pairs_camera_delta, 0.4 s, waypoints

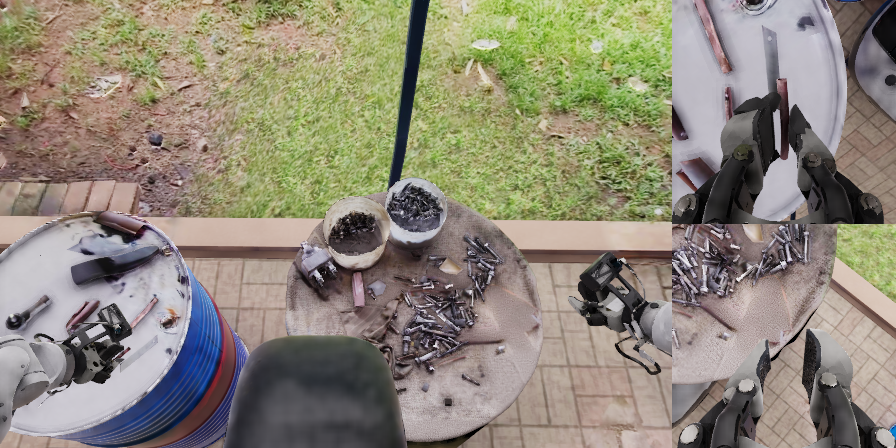R 474 141 984, -43 -16 89, 78 -57 28, 27. L -455 279 1036, 26 16 95, 64 71 -30, 6. Camera 1136, -1 -46 -89

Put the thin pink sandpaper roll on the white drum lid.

R: position x=+0 y=+0 z=+0 grip=+1 | L: position x=-83 y=+44 z=+36 rotation rx=-0.3 ry=+0.4 rz=+0.4 grip=-5
